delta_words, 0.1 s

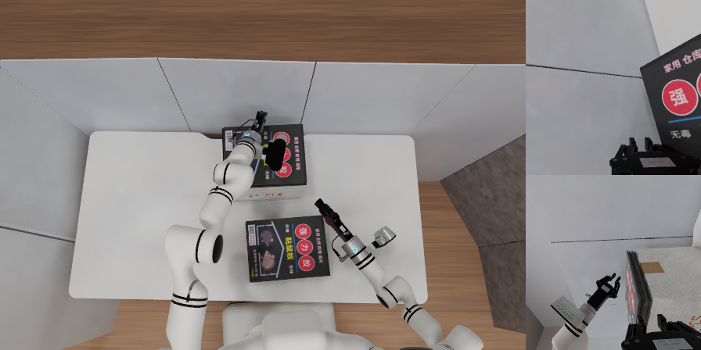R 167 1148 216, -61 1 79, 0 100 -1, 25. L -2 1108 476, 22 64 73, -17 77 -62, 19. Camera 1372, 0 97 26, 100 0 0

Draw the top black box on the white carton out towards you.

R left 1 down 1 away 6 tipaway 0 close 1 L down 6 away 7 tipnear 1 ccw 1 tipleft 1 open 1
